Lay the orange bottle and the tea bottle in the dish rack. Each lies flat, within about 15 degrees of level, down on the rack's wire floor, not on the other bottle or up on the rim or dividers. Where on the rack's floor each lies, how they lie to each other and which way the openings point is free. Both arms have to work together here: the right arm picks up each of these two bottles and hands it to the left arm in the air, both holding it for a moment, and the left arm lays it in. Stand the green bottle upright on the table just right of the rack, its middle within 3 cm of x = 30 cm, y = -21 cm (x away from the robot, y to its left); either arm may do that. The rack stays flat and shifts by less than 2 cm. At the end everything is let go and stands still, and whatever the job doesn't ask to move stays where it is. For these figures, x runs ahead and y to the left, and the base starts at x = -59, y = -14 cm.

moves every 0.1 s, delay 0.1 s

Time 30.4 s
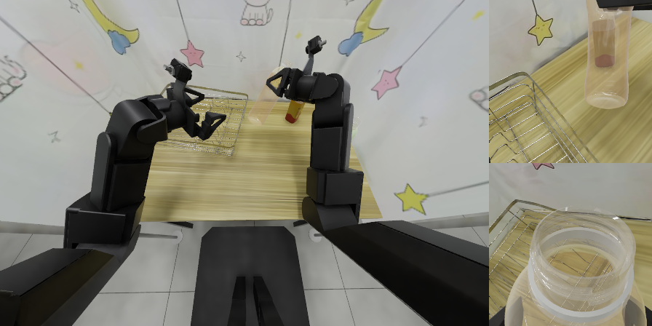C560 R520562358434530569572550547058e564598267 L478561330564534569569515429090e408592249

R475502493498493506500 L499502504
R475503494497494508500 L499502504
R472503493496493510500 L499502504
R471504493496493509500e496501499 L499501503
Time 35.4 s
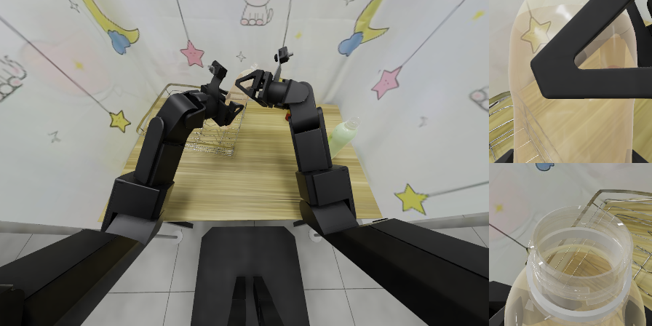C560 R496561352415513551544571555058e563597268 L492569347564534569569515429059e420593261

L499501500500500500490
L499501500499499500495
L499501500499499500495
L500501500500500500495
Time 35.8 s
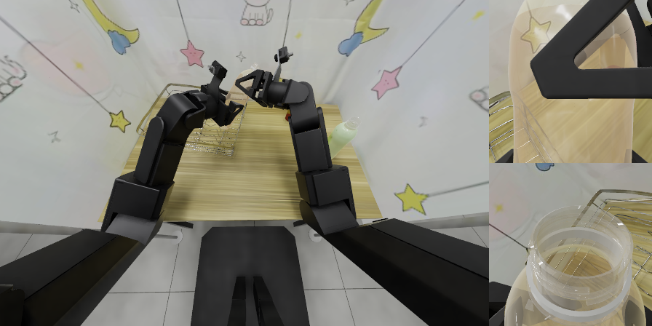C560 R496561352415513551544571555058e563597268 L492569347564535569569515429058e420593261

L500501500500500500505
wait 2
R500500500500499501525
R500500500500499501525
R500502500499500500516
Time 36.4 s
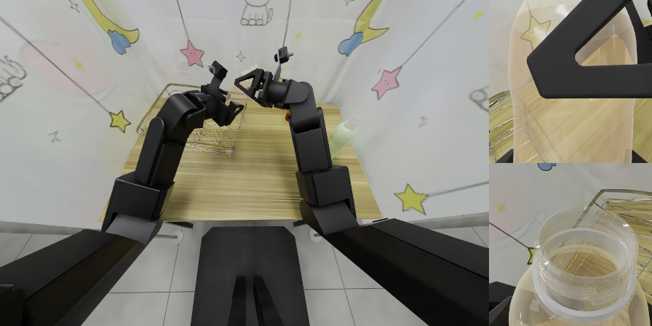C560 R495560352414513550543571555073e563597268 L492570347564535569569514429058e420593261

R501502501
hold
hold
hold
R513499493500500500519
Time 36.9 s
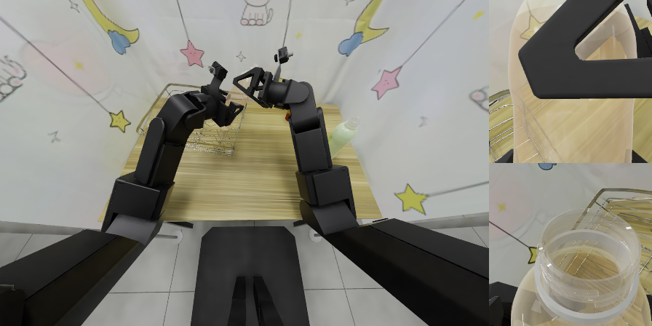C560 R495560352414513550543571555082e564598268 L492570347564535569569514429058e420594261

R525497485500500500519
R536494480501501500511
R523496486
R521496486 L486502505498497500500
